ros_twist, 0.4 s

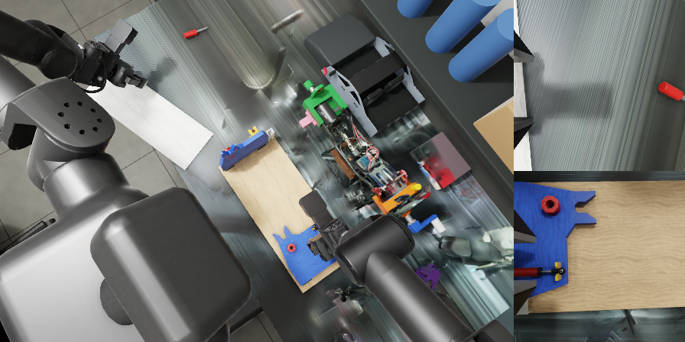R 298 -113 83, -3 11 -99, 100 0 -3, 37. L 123 555 48, 37 9 -92, 27 -96 2, 55. Camera 157 -29 1026, 10 16 -98, 84 -55 0

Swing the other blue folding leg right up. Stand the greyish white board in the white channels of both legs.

right_twist: {linear: {x: -0.113, y: 0.098, z: 0.018}, angular: {x: 0.25, y: 0.05, z: -0.04}}
right_gripper: {position: 0.070}
left_twist: {linear: {x: -0.168, y: -0.053, z: 0.094}, angular: {x: 0.12, y: -0.44, z: -0.64}}
left_gripper: {position: 0.044}
